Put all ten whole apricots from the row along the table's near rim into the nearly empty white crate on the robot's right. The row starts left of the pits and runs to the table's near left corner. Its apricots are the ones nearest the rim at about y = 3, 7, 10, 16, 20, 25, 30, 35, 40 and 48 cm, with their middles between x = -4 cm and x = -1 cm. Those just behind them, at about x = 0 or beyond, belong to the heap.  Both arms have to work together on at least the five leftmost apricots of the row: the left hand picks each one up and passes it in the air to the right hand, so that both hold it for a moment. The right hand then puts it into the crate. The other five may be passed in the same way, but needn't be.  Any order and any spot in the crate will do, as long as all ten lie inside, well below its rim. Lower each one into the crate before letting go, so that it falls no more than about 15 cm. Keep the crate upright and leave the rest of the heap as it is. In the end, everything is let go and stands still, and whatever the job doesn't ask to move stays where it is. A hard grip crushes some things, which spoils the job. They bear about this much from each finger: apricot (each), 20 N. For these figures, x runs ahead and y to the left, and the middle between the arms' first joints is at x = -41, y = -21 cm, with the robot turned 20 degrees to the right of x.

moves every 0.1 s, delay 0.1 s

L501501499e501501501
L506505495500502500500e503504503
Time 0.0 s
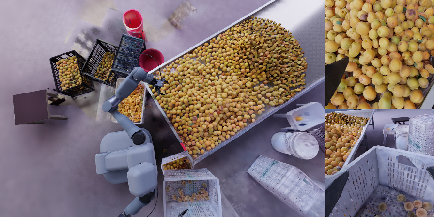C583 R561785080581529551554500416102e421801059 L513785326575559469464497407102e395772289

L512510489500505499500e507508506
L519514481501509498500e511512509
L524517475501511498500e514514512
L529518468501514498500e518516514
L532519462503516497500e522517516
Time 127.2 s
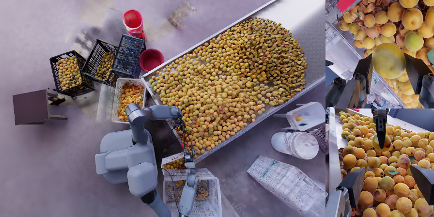C583 R557813215497524597589456514062e533769058 L557817237548574453505551586039e459696270

R503502508 L503500487497499499500
R502502502 L499501492e498504506
R503500499 L499500496e497503506
L498499496
L498499497
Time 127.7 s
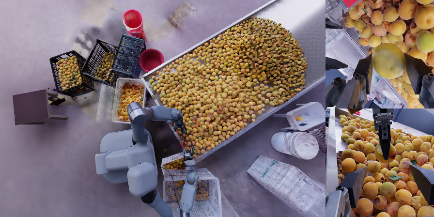C583 R557814219496522597588456514062e536770061 L559817233549572452505553585039e460697272

L499499497
L499499497
L499500498
hold
hold
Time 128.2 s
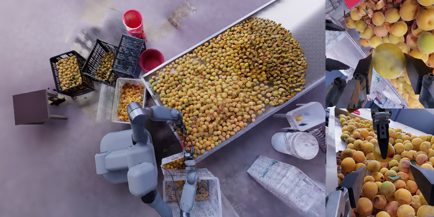C583 R558814219496523597588455514062e536770061 L559817233549572451505554584039e460698272

hold
R498501508
R496501515
R494503525
R494506531
R495507530
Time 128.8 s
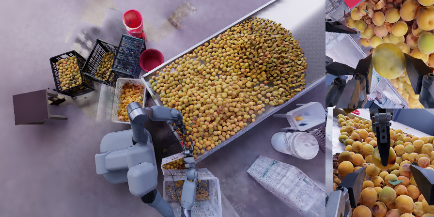C583 R556814226496522597588455514062e541771066 L559817233549572451505554584039e460698272

R497507527e518496526
R500506520500500500495e514494521
R499505514499500500495
R501503509500501500492
R500501506500500500492
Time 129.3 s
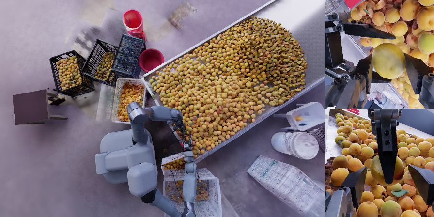C583 R555817237496523597588455514057e548770076 L559817233549572451505554584039e460698272

R500501502500500500492
R500501501500500500492
R499501501500500500492
R499501500500500500492
R500501500500500500492
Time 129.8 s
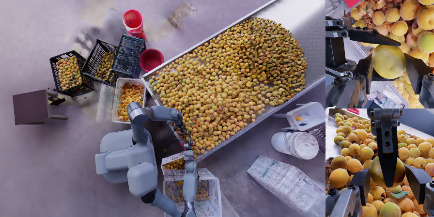C583 R555817238496523597588455514045e549770078 L559817233549572451505554584039e460698272

R500500500500500500492
R500500500500500500495
R500500500500500500495
R500500500500500500506
hold
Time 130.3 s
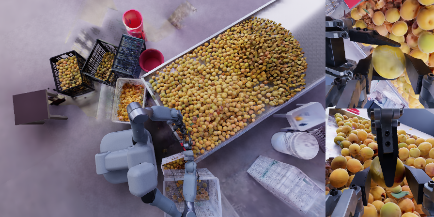C583 R555817238496523597588455514043e549770078 L559817233549572451505554584039e460698272

hold
hold
L500500500500500500518
L500500500500500500518
L501499500500500500513
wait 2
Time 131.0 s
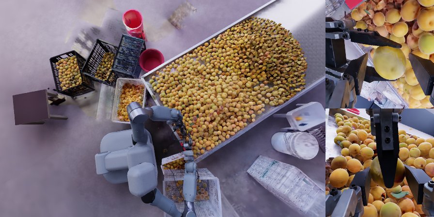C583 R555817238496523597588455514043e549770077 L558817232549572451505554584056e459697272

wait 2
L496494506
L492488510
R501498490499502501500 L484475520
R502496479498503501500 L478466527
R503490458496506502500 L480464529
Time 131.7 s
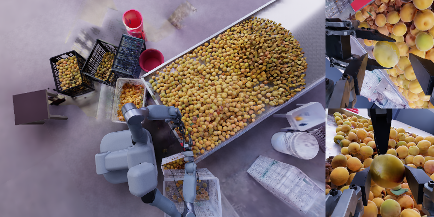C583 R556817235498524597589456513043e546770074 L553810237548572450506554584056e451696270

R502487442494508503500 L481467527
R502485435494508502500 L487476520
R500486435494508502500 L493485514
R502487434493509503500 L496494507
R502487434493508503500 L499498504e508491486
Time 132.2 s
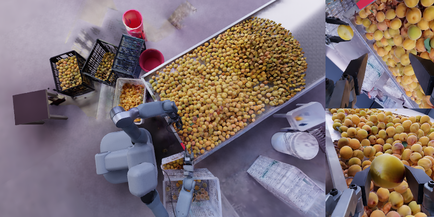C583 R560812203512535593592461503043e521765050 L546798246549572450505554584056e437695265

R504486435494508502500 Le512489484
R506485435494509502500 L499503502
R506485435494509502500 L499502501
R507485435494510502500
R508486434494510502500 Le509494489
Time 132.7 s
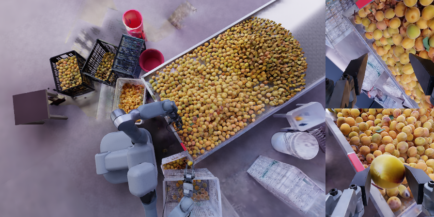C583 R562807168523548585594467493043e486771036 L546797247549572451505554584056e439693261

R509486434495509501500 Le511493487
R511490432495509501500 L499502501
R511493431494509502500
R510499431494510503500
R510503431493511502500 Le509495490
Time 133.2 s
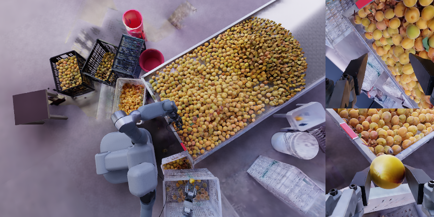C583 R565804133533559574594470482043e464780035 L546797247549572451505554584056e441691258

R509513433493512503500 Le510494489
R507520435493512503500
R505536444492509505500
R504547454492507505500
R500560474491504507500
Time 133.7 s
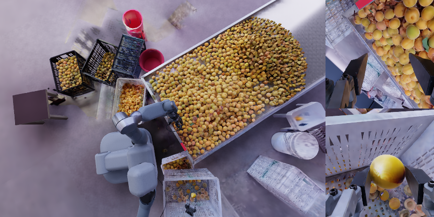C583 R569816100542570557590471469043e454782037 L546797247549572451505554584056e443690256

R498567489490501508500
R496570500490499508500
R496571502491499508500 Le505497495
R495565503492499508500 Le505497495
R495559501492500507500
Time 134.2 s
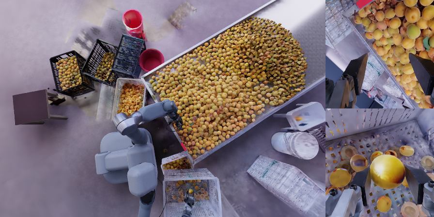C583 R569850094534584542593477471043e458776036 L546797247549572451505554584056e444690255

R496541500495500505500
R496526501497500503500
R499511499498500501523
R498504500500499501523
R499501500500500501517
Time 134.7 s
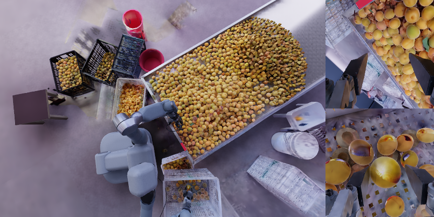C583 R568865094530588536594480473055e466773035 L546797247549572451505554584056e444690255

R499501500500500501505
R498500501
R498500501
hold
hold
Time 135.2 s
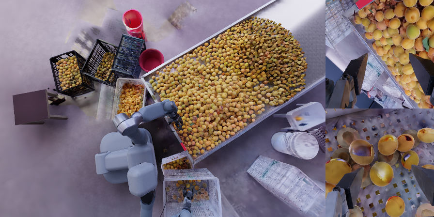C583 R568865094529589536594481473066e466773035 L546797247549572451505554584056e444689254

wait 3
R500490500
R500479500
R502457501
R503441501
R505433501
R504433500
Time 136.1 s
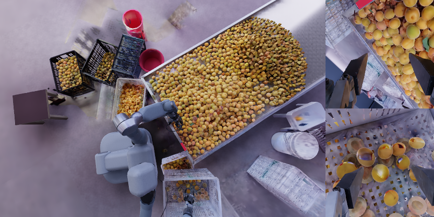C583 R567846094527589537595483473066e464774035 L546797247549572451505554584056e444689254

R504432500
R505432500
R506438499
R505444499e513484499
R504460500e505478499
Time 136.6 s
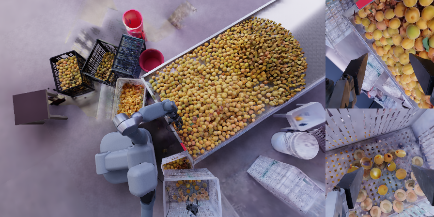C583 R567814094528589537595482473066e469774035 L546797247549572451505554584056e444689254

R503477498
R501491499
R501497499
hold
hold
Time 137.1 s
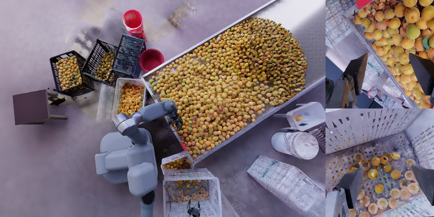C583 R568805094529589536594481473066e470768035 L546797247549572451505554584056e444689254

hold
hold
hold
hold
hold
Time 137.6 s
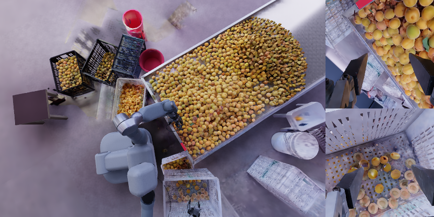C583 R568805094529589536594481473066e470768035 L546797247549572451505554584056e444689254

hold
hold
hold
hold
hold
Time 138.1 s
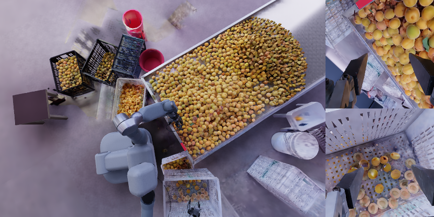C583 R568805094529589536594481473066e470768035 L546797247549572451505554584056e444689254

hold
hold
hold
hold
hold
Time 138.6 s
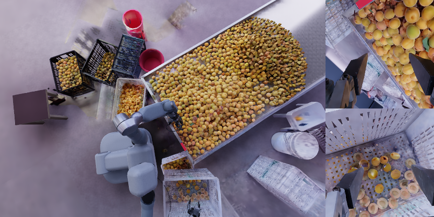C583 R568805094529589536594481473066e470768035 L546797247549572451505554584056e444689254

done
